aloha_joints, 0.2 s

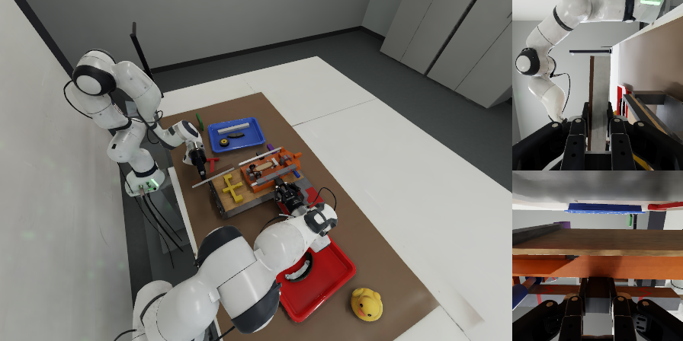R joints -9 35 19 -108 89 102 35, 586 -62 123, -2 100 1, -100 -2 -2, 25. L joints -33 -11 15 -165 -96 96 -113, 269 85 153, -8 -100 0, 1 0 -100, 21. Camera 245 -528 951, 26 55 -79, 90 -43 0
[-0.569, -0.188, 0.263, -2.884, -1.684, 1.679, -1.974, 0.24, -0.161, 0.617, 0.334, -1.890, 1.552, 1.779, 0.614, 0.29]

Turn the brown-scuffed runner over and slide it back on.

[-0.566, -0.267, 0.260, -2.897, -1.673, 1.704, -2.034, 0.00, -0.158, 0.617, 0.334, -1.900, 1.559, 1.793, 0.628, 0.00]
